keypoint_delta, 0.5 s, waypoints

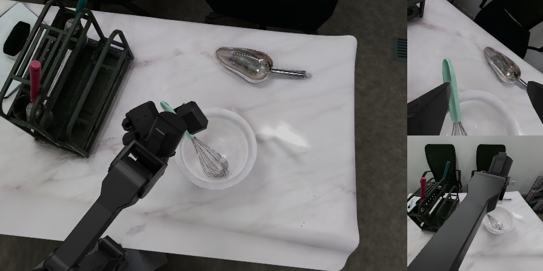R -72 863 280, 14 64 75, 84 -48 26, 67. Camera 1156, 0 97 26, 100 0 0

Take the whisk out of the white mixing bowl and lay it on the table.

R486529485503498506509487503
